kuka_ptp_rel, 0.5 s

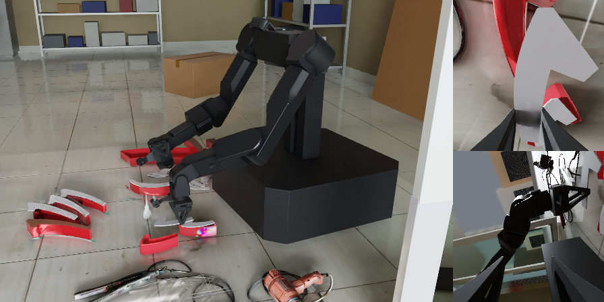R joints -23 19 25 -51 -119 8 84, 541 -112 250, -1 100 0, -24 0 -97, 54. L joints 39 -8 -68 50 61 37 -61, 561 88 93, -1 1 -100, -3 -100 -1, 27. Torso joints 328. Base. Camera 1005 1485 892, -38 -86 -34, -91 41 0

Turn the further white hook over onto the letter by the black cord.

R: GRIP(54.2)
L: GRIP(0.0)
SET_base({forward 18.0, left 12.5, turn_left -2.67})
